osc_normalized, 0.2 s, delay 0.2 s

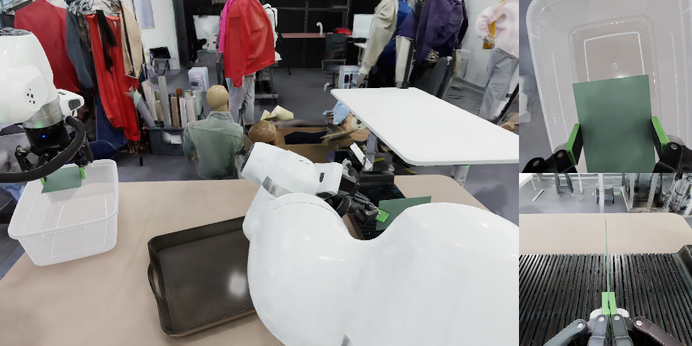R 490 -270 89, 3 -89 -45, -100 -4 2, 2. L 591 476 147, 22 8 -97, 33 -94 0, 80. Camera -135 33 533, 89 -3 -46, -4 -100 0

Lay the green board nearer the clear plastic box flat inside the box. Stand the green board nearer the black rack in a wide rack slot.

[-0.002, 0.004, -0.031, -0.004, -0.001, 0.002, 0.99, -0.005, 0.008, 0.006, 0.005, 0.001, 0.002, 0.08]
